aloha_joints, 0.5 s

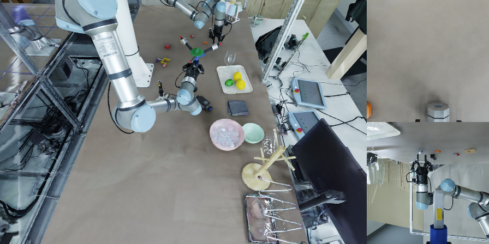R joints 39 -66 71 42 105 -153, 463 -167 269, 20 98 2, -98 20 0, 20. L joints -56 -122 -70 -110 -126 -103, 642 403 44, 1 0 -100, 85 -53 1, 46. Camera 439 -1150 1009, -3 58 -82, 100 6 0
[-0.973, -2.123, -1.223, -1.919, -2.195, -1.800, 0.52, 0.677, -1.152, 1.241, 0.727, 1.838, -2.678, 0.23]

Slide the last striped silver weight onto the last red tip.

[-0.952, -2.139, -1.152, -1.990, -2.185, -1.822, 0.52, 0.677, -1.152, 1.241, 0.727, 1.838, -2.678, 0.00]
